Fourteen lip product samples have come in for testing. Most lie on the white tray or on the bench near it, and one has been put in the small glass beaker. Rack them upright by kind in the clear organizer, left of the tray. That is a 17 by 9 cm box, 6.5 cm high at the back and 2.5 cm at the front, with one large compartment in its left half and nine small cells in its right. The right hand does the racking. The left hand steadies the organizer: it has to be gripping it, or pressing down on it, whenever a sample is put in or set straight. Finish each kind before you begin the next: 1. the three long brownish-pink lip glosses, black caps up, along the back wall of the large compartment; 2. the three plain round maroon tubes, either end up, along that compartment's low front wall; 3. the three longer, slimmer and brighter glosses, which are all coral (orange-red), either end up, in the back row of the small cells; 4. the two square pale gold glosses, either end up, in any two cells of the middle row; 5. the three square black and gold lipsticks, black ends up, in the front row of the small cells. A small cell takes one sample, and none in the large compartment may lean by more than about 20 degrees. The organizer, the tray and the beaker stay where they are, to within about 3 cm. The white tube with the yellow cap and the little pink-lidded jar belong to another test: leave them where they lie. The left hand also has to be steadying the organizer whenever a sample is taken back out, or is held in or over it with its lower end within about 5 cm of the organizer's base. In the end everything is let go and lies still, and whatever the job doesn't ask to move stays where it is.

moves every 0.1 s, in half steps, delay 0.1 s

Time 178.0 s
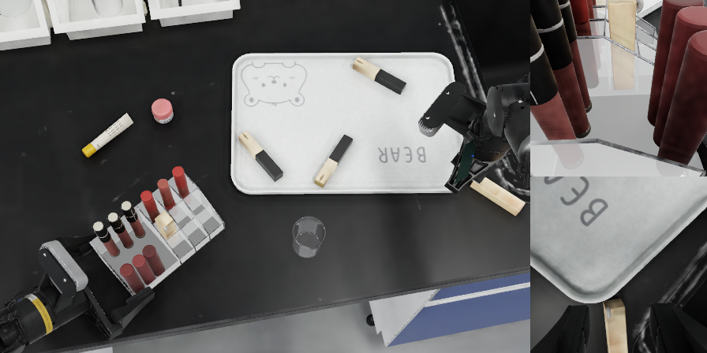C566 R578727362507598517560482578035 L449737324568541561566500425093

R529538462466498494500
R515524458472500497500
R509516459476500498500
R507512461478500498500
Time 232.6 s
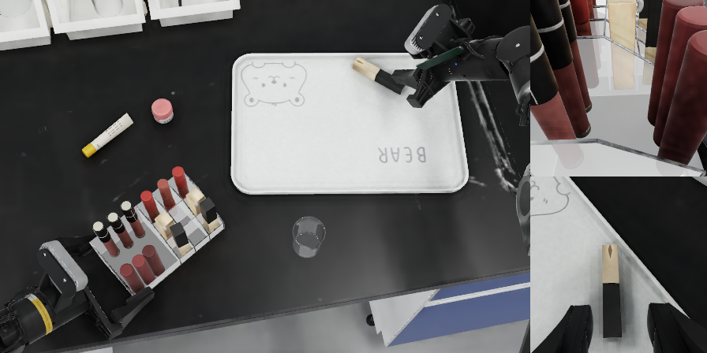C566 R554725403447573543554490583032 L449737324568541561566500425093

R500506498
R500506498
R500504498
R500504498
R500504498
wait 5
R498514500498500502500
R498528500494498501500
R498552500490498500500
R498572500486498502500
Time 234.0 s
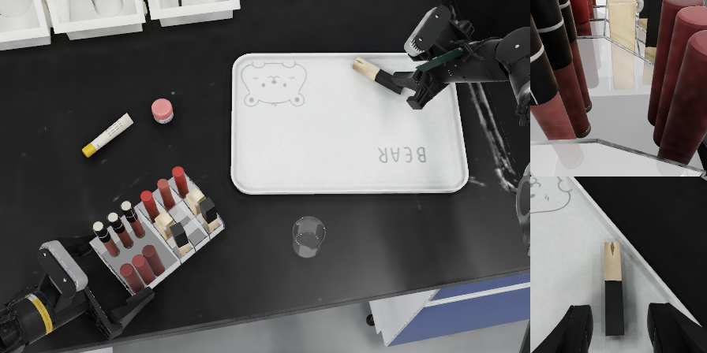C566 R554727402447574542554491584032 L449737324568541561566500425093

R498570502488500502500
R497558504489500502500
R497538504
R499526506
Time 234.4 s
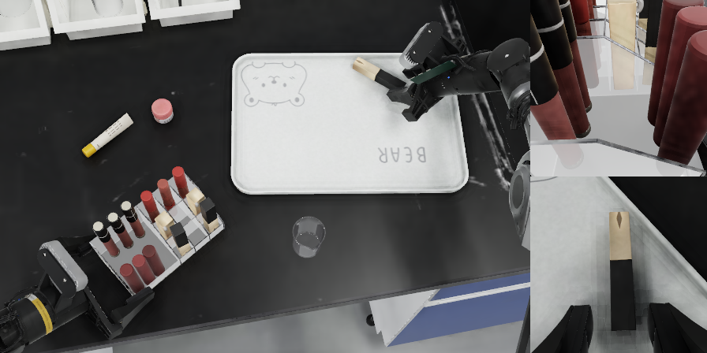C566 R554738401446576536554498584032 L449737324568541561566500425093

R499520504498498500500
R500522502
R499516504
R499514504
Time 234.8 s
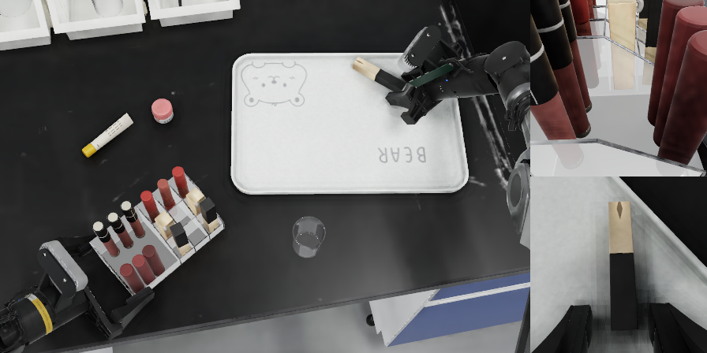C566 R554740401446577535554499584032 L449737324568541561566500425093

R500514502
R500514502
R500514502498500500477
R500514502498500500477
R500514502498500500488
R500514502498500500494
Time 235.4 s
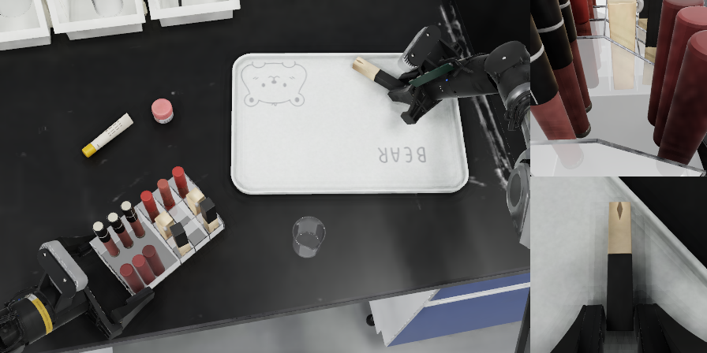C566 R554740402446576535554499584016 L449737324568541561566500425093

R500512500498500500494
R500512500498500500494
R500492500500500500490
R498472500504500501490
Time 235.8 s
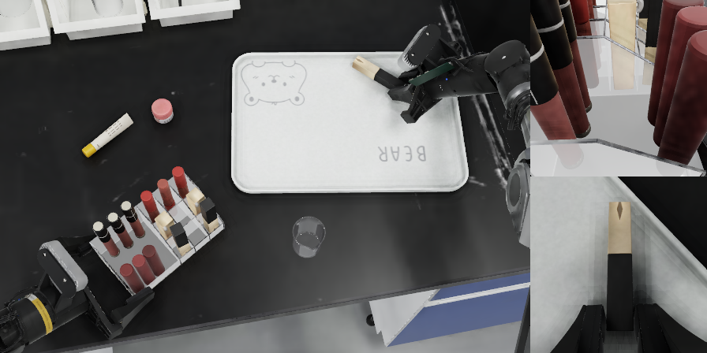C566 R554740402446576535554499584016 L449737324568541561566500425093

R498474500
R498476500
R498476500
R498478500
R498478500
R498476500
R498478500
R500480500
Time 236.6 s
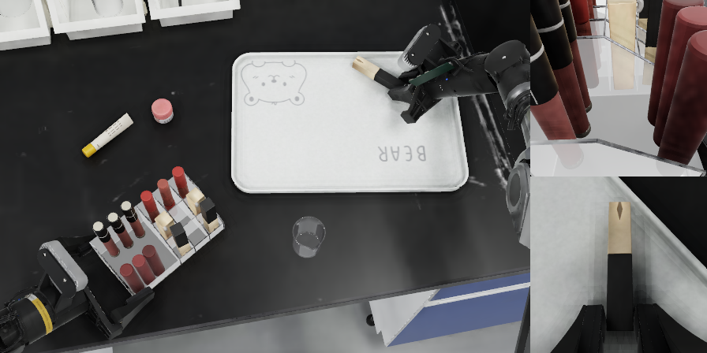C566 R554740402446576536554499584016 L449737324568541561566500425093

R500484500
R498492500
hold
hold
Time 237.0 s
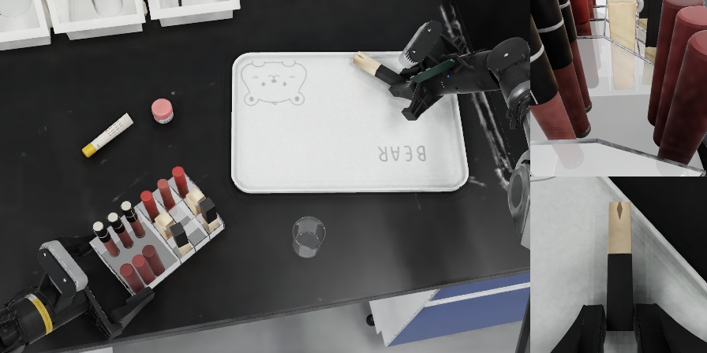C566 R554738402446576537554497584016 L449737324568541561566500425093

hold
R498486498
R498474498498502502490
R488462486491510507490
R475458478484516511490
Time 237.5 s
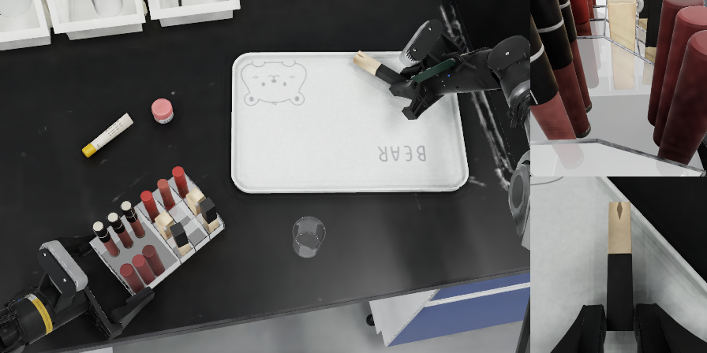C566 R554736402446576536555499584016 L449737324568541561566500425093

R456452462470526521490
R438452449459534528490
R424452434448542534490
R417452429441548535490
